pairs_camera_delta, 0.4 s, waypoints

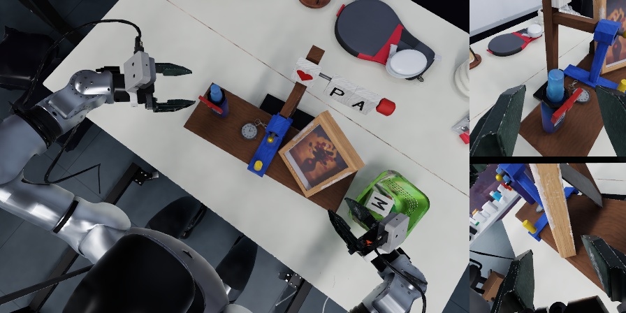R 209 102 646, -57 -73 39, 80 -37 47, 47. L -88 -130 614, 95 -7 29, 13 98 -18, 56. Camera 833, 0 -22 -98

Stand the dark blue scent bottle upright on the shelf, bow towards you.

R: position x=+1 y=+0 z=+0 rotation rx=+0.2 ry=+0.0 rz=+0.1 grip=+1 | L: position x=-1 y=-2 z=+1 rotation rx=-0.2 ry=+0.2 rz=-1.2 grip=+1
